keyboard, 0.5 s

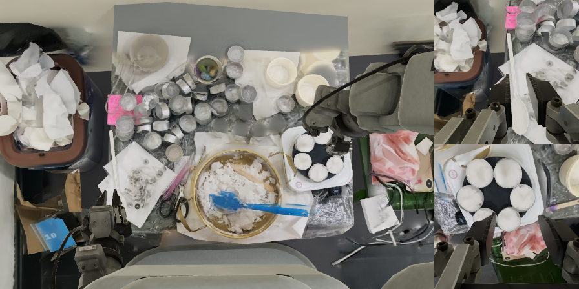R 225 1049 180, -1 100 0, 17 0 99, 46. L -216 1096 69, -9 70 71, 99 0 12, 16. Camera 1196, 0 99 15, 100 0 0

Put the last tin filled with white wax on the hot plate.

R> d2 r14 s4
